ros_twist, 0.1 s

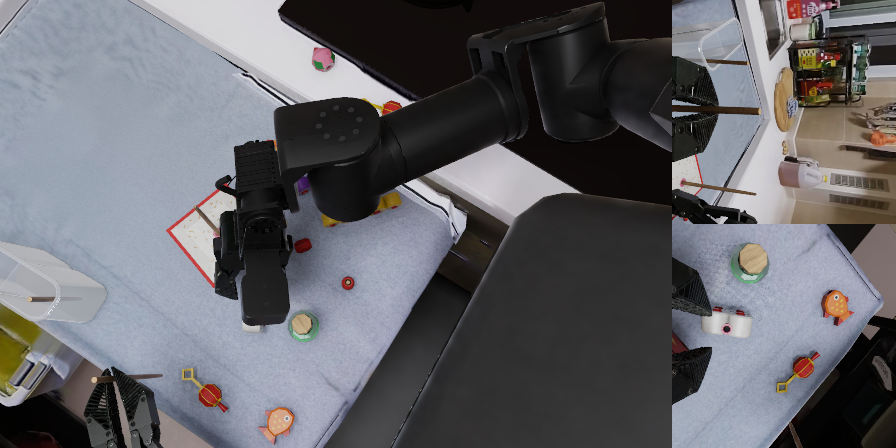R 329 17 108, -4 38 -93, 77 60 21, 30. L 369 177 259, 81 -56 -18, -57 -82 -1, 5. Camera 176 27 926, 12 -19 -97, -84 -55 0

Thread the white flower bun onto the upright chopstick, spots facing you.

right_twist: {linear: {x: -0.006, y: 0.026, z: -0.066}, angular: {x: -0.01, y: 0.46, z: -0.23}}
right_gripper: {position: 0.030}
left_twist: {linear: {x: 0.000, y: 0.000, z: 0.000}, angular: {x: 0.00, y: 0.00, z: 0.00}}
left_gripper: {position: 0.000}
